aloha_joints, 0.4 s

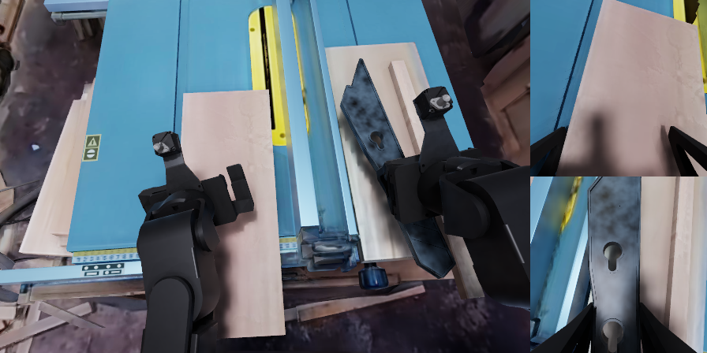R joints -43 25 68 -101 -43 -51 63, 476 -73 99, 54 16 -82, 26 -97 -1, 42. L joints 10 0 -3 92 9 16 -57, 485 200 29, 68 0 -73, 21 -96 20, 100. Camera 291 102 513, 39 1 -92, 1 -100 -1
[0.168, 0.003, -0.046, 1.609, 0.151, 0.287, -0.997, 1.00, -0.743, 0.428, 1.189, -1.763, -0.743, -0.885, 1.104, 0.42]

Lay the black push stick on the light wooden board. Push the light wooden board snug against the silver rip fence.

[0.169, -0.014, -0.082, 1.606, 0.178, 0.319, -0.993, 0.99, -0.782, 0.436, 1.191, -1.798, -0.731, -0.901, 1.142, 0.31]
